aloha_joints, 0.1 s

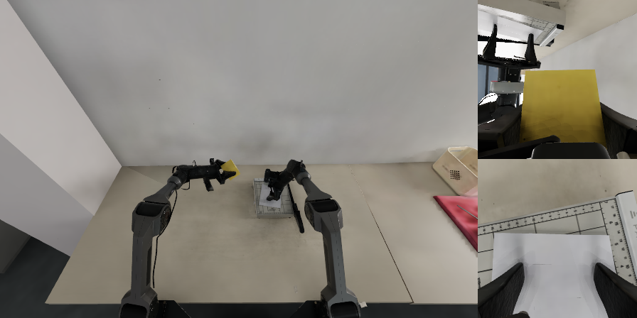R joints 6 137 -113 28 66 -84, 491 -155 14, 5 42 -91, 98 -19 -3, 75. L joints -10 134 -104 -86 57 -75, 535 38 145, 35 -89 -30, 92 39 -7, 57. Camera -87 -21 863, 69 2 -72, 0 -100 -3
[-0.172, 2.330, -1.813, -1.496, 0.993, -1.301, 0.57, 0.104, 2.387, -1.976, 0.496, 1.146, -1.473, 0.75]

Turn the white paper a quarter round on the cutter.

[-0.172, 2.330, -1.813, -1.496, 0.993, -1.301, 0.46, 0.108, 2.349, -1.979, 0.483, 1.146, -1.380, 0.76]
